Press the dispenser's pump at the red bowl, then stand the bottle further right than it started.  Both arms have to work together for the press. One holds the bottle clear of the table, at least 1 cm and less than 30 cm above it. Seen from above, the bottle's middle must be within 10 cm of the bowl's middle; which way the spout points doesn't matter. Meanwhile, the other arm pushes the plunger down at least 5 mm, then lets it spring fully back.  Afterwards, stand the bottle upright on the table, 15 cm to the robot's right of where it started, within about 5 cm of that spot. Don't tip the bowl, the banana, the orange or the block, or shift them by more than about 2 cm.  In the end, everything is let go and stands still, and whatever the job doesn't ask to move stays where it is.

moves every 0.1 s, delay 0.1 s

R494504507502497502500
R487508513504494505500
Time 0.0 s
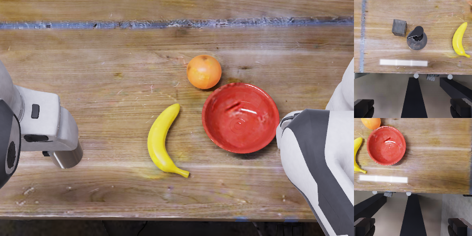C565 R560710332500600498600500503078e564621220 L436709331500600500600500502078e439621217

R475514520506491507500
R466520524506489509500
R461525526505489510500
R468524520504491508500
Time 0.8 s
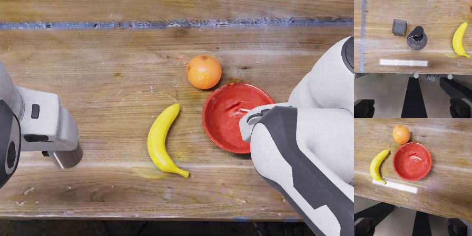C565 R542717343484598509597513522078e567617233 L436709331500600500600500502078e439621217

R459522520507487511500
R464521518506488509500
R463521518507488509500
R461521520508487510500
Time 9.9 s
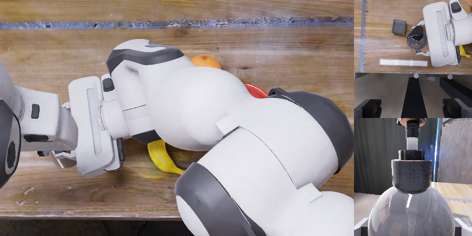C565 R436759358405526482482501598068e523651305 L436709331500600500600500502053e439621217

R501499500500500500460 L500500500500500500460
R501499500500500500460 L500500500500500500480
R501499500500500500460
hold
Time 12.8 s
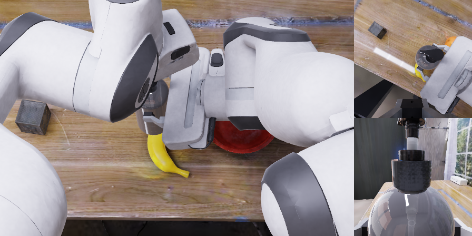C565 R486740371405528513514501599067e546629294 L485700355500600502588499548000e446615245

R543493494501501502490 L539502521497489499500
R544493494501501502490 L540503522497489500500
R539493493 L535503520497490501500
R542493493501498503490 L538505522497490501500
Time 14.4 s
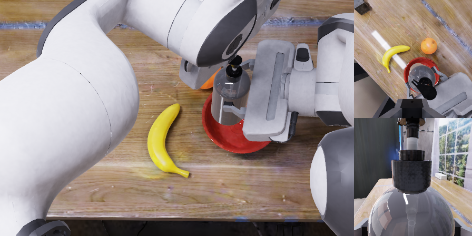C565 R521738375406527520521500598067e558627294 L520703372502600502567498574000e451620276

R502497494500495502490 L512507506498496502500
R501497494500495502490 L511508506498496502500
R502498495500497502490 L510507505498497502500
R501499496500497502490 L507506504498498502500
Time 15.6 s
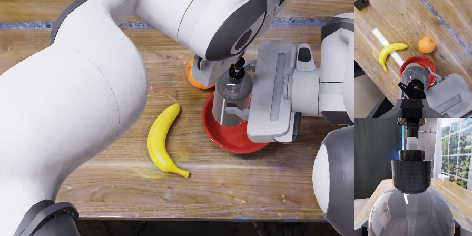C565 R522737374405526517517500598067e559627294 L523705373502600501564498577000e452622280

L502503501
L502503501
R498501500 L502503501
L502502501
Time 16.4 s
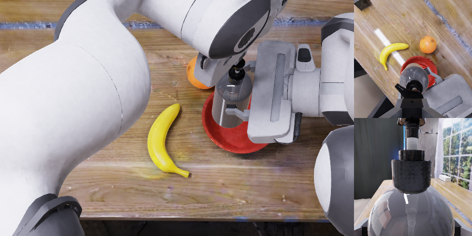C565 R522737374405526516516500599067e559628295 L524706374500600500564500577000e453623282

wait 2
L500510500
L500518500
L500519500
L499521499
L499520499
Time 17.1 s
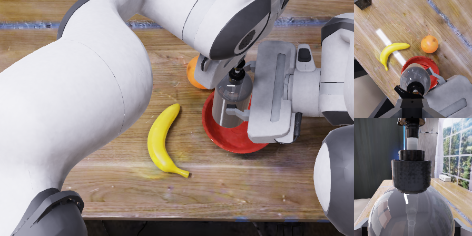C565 R522737374405526516516500599067e559628295 L524709373499600498564502577000e453623283

L499518499503500498500
L498517499503500498500
R500497501 L498516499503500498500
R499495501 L497517498
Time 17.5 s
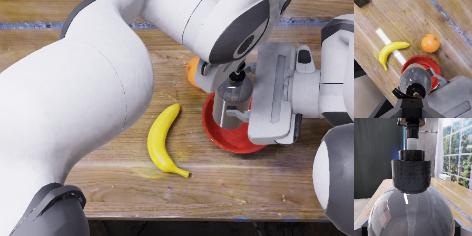C565 R522739373405526516516501599067e559628295 L524712373499600498564502577000e453624284

R499494502 L497519498
R499494501 L497520498
R499494501 L497520498
R499494501 L497518498
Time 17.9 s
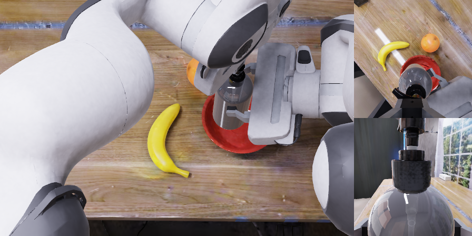C565 R522739373405526516516500599067e559628295 L524714373499600499564501577000e453624285

R499494501 L497517498
R499494501 L497515498
R499494501 L497514498
R499494501 L497514498
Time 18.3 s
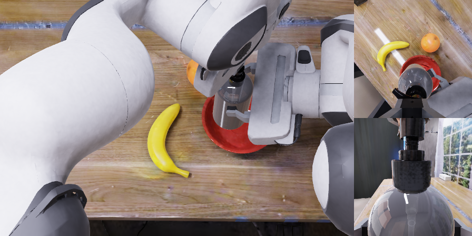C565 R522739374405526516516500599067e559628295 L524714373499600499564501577000e453624285

R499494501 L497514498
R499495500 L497514497
R499496500 L497514497
R499496500 L497514497
R499496500 L497503497
R499496500 L497492497
R500497500 L497479497
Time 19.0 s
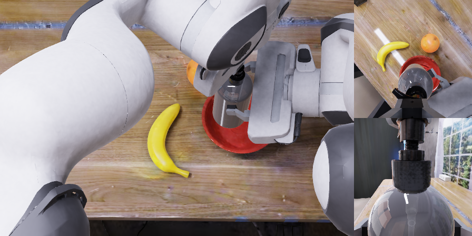C565 R522738374405526516516500599067e559628295 L524714373499600499564501577000e453624284

R500498499 L497468497
R500501498 L486464493
R500504497 L475464490
R494505494 L461473487
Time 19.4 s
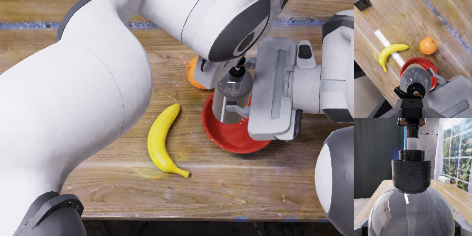C565 R522735375405525516516498599067e559627294 L522706374499600501563500578000e452622281

R487507492497501500490 L451480485
R483508491497501500490 L448487483
R475507489497501500490 L445492480
R469506487497502499490 L445495478
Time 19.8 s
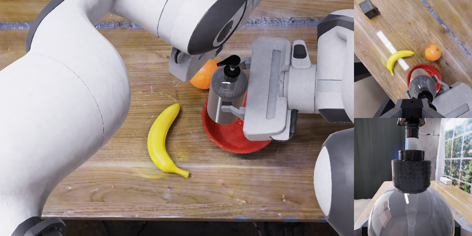C565 R518735374404524514514498599067e558627294 L512701373499600500563501578000e450619275

R465506486497503498490 L446496477
R461506485498503497490 L445497477
R459505484498503497490 L445497477
R459505484498504497490 L446498477
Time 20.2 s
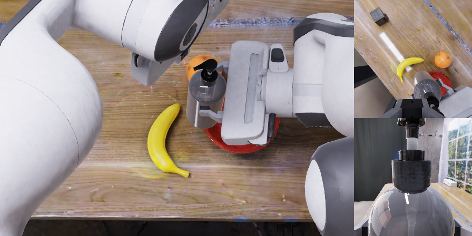C565 R506734371404523513513499599067e555626292 L496699370498600499563502578000e447617265

R458506483498504497490 L449499478502501498500
R458507483498504497490 L451499479502501498500
R460508483498503497490 L456500480502501497500
R460511484498503497490 L463501482502501497500
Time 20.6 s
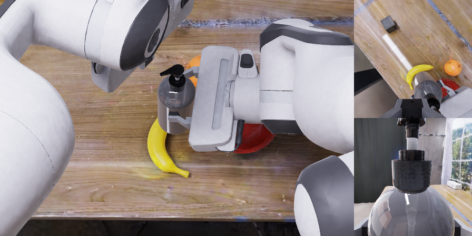C565 R491733367404523514514500599067e551625289 L482699366497600498563503578000e446615258

R460514484499503497490 L469501484502502497500
R462516485499503497490 L475501486502502497500
R463525486500503496490 L483501488502502497500
R465533488500503496490 L489501490502501496500
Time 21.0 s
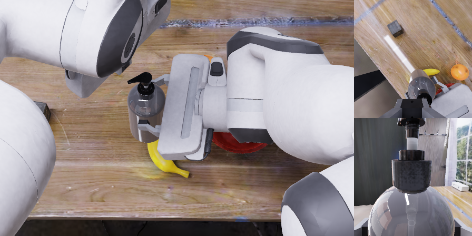C565 R478733362404522514514501599067e548625288 L475699364497600498563504578000e445615254

R468539490500503496490 L493502491502501496500
R475549494500502496490 L495502492503501497500
R482554499500502496490 L495502493503501497500
R488555502501502496490 L495501493503501497500
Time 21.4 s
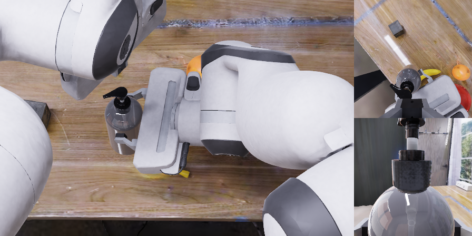C565 R470740358404523514515501599067e543628290 L475699364497600498563504578000e445615253

R493545504501502497490 L495501494503501497500
R495541504501502497490 L495501494503501497500
R497536504 L495502494503501497500
R497533503 L495502494503501497500
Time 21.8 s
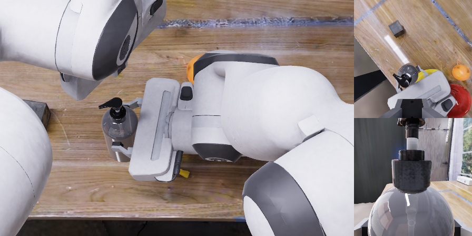C565 R468749359404525515515501599067e540632296 L474699364497600498563503578000e445615253

R498529502 L495502494503501497500
R498527501 L495501494503501497500
R498526500 L495501494503501497500
R499526500 L495501495502501497500
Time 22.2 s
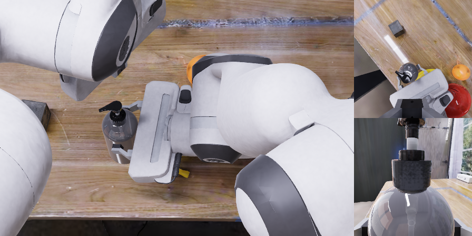C565 R468752359404525515515501599067e539635298 L474699363498600498563503578000e445615253

R499524500 L496501496502501497500
R499524500 L497502497502501497500
R499524501 L497502497502501498500
R499523501 L497502497502501498500
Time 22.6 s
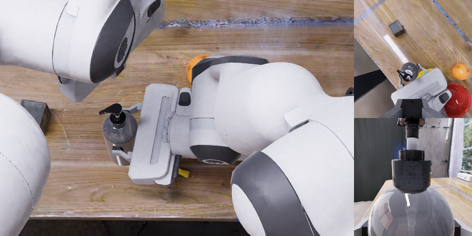C565 R468755359404525515515501599067e538636300 L474699363498600498563503578000e445615252

R500521500 L497502497502501498500
R500519500 L497502497502501498500
R500517500 L497502497502501498500
R500516500 L497502497502501498500
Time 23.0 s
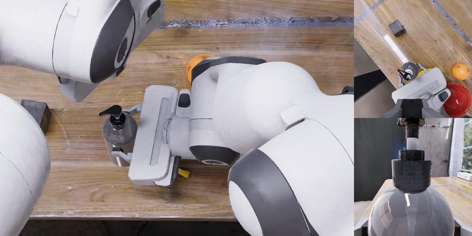C565 R468756359404525514515501599067e537637301 L474699363498600498563502577000e445615252

R500516500 L497501498
R500516500 L498500498
R500515499
R500511499
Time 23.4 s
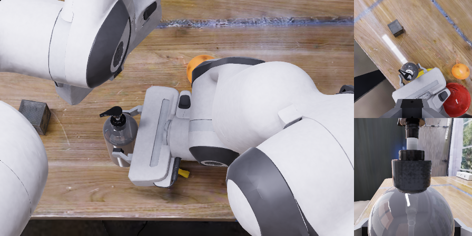C565 R468758359405525516516501599067e537638301 L473699362500600499564501577000e445615251

R499505500
R500505500
R500505500
R500503500500500499514 L501501500500500500540
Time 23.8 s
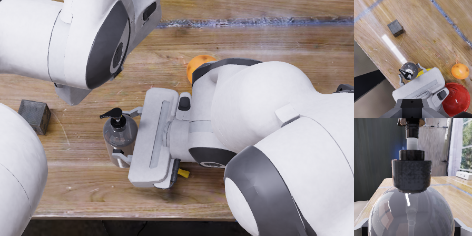C565 R468759359404525516517500599067e536639302 L473699362500600500564500577000e445615250

R500502500500500499511 L501501500500500500540
R500502500500500499511 L500500500500500500540
L500500500500500500540
R505499499 L500500501500500500533
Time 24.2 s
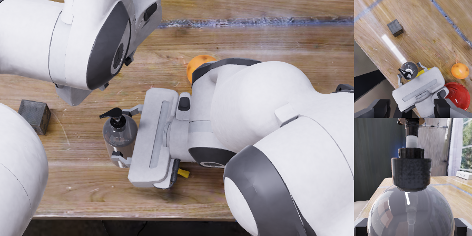C565 R468759359404525516516500599077e536639302 L473699362500600500564500577051e445615250

R510497498 L500500501500500500520
R522493496
R534490494
R542487491
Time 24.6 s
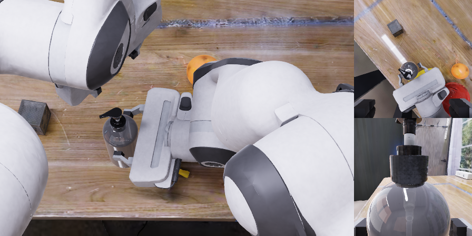C565 R469760360405525517517500598077e537639302 L473699362500600500564500577076e445615250

R543484488
R539482487
R533482486
R525484486
